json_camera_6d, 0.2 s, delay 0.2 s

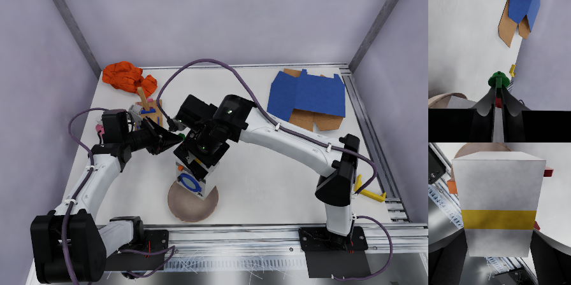R -26 70 719, -35 43 83, 55 -63 55, 70. L -115 -13 798, 69 -27 67, 38 -65 -65, 5. Camera 855, -2 -50 -86
{"right": {"position": [-0.026, 0.070, 0.719], "rotation": [-0.757, -0.653, 0.016, 0.551, -0.626, 0.551], "gripper": 0.070}, "left": {"position": [-0.115, -0.013, 0.798], "rotation": [-0.613, -0.710, 0.346, 0.384, -0.651, -0.654], "gripper": 0.005}}

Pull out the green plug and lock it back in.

{"right": {"position": [-0.036, 0.077, 0.719], "rotation": [-0.883, -0.459, -0.099, 0.412, -0.859, 0.306], "gripper": 0.028}, "left": {"position": [-0.115, -0.013, 0.798], "rotation": [-0.613, -0.710, 0.346, 0.385, -0.651, -0.655], "gripper": 0.000}}
